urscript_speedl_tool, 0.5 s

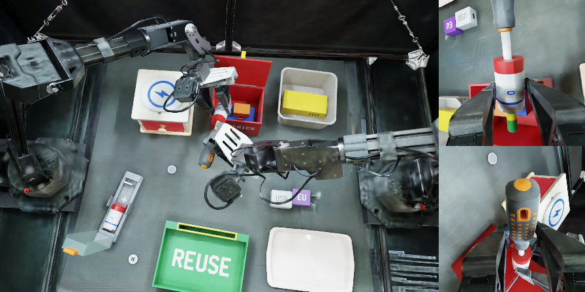R -7 747 238, -60 74 30, -61 -67 41, 29. L 14 782 342, 34 76 -56, -88 47 10, 32. Camera 923, 1 95 30, 100 -1 0

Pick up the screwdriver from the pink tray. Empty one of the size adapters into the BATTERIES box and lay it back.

speedl(in_tool([-0.006, 0.001, 0.002, 0.00, 0.00, 0.00]), a=5) # right
rq_move(200) # right
speedl(in_tool([0.000, 0.001, -0.001, 0.00, 0.00, 0.00]), a=5) # left
rq_move(184) # left
